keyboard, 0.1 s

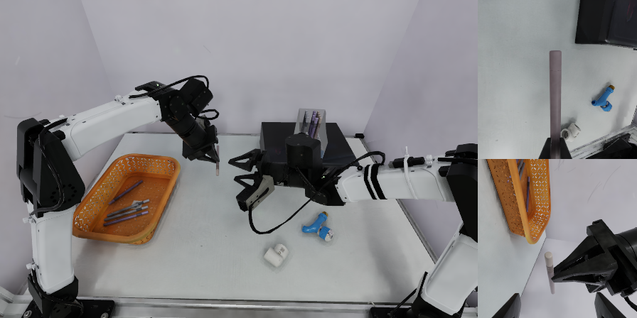R -3 444 460, -91 23 34, -23 -97 4, 59. L -62 458 522, 46 88 15, 88 -47 7, 7. Camera 668, 1 66 75, 100 -1 0

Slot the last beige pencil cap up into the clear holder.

R> a6 f2 L> a1 f1 w1 x7
